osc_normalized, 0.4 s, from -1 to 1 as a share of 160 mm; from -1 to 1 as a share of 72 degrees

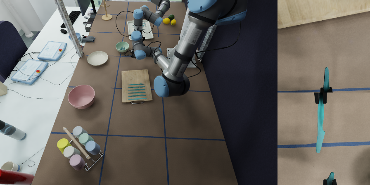R 419 -67 93, 0 0 -100, 100 -3 0, 11. L 412 83 88, -3 -37 -93, 100 -7 0, 9. Camera 375 1115 994, 2 -57 -82, -100 -3 0

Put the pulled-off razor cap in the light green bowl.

[0.677, -0.175, -0.071, 0.002, 0.000, 0.010, 1.00, 0.104, 0.648, -0.008, 0.000, -0.002, -0.382, 1.00]
